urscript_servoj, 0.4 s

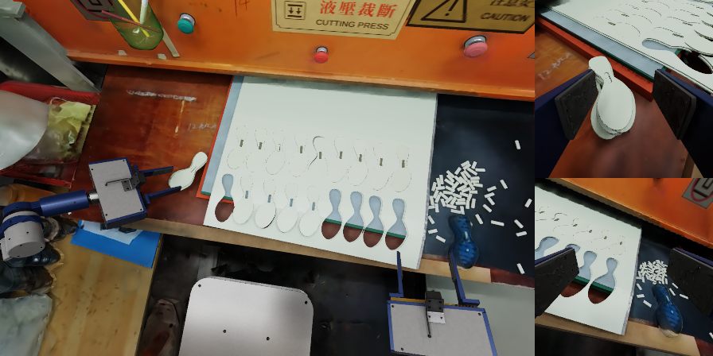R joints -138 68 121 -146 32 33 -15, 393 -403 174, 94 -1 -34, 10 -94 33, 86. L joints -110 -47 148 -104 -51 24 12, 512 198 97, 46 -69 -56, -83 -56 1, 52. Camera 372 -119 776, 25 10 -96, 14 -99 -6
servoj([-2.4072, 1.1880, 2.1063, -2.5413, 0.5625, 0.5769, -0.2548]) # right
rq_move(0) # right
servoj([-1.9195, -0.8233, 2.5830, -1.8080, -0.8850, 0.4215, 0.2178]) # left
rq_move(101) # left

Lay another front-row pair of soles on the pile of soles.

servoj([-1.4886, -1.4541, 2.5101, -2.0265, 0.3095, 0.9702, -0.3681]) # left
rq_move(105) # left
